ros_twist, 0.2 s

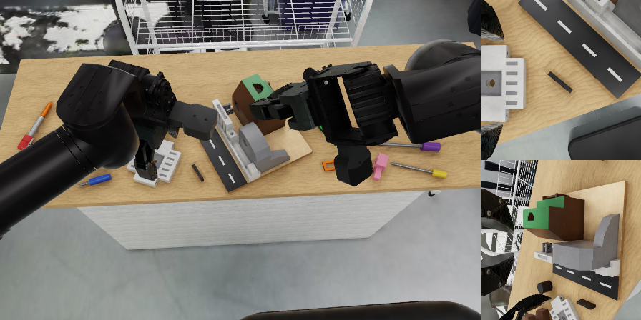R 526 -12 287, 57 40 -72, -52 85 7, 30. L 498 196 137, 1 -1 -100, -93 36 -1, 95. Camera 136 55 827, 45 -2 -89, -5 -100 0

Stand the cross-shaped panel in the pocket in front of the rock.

right_twist: {linear: {x: 0.000, y: 0.000, z: 0.000}, angular: {x: 0.00, y: 0.00, z: 0.00}}
right_gripper: {position: 0.030}
left_twist: {linear: {x: 0.002, y: 0.002, z: -0.033}, angular: {x: 0.00, y: 0.00, z: 0.00}}
left_gripper: {position: 0.095}
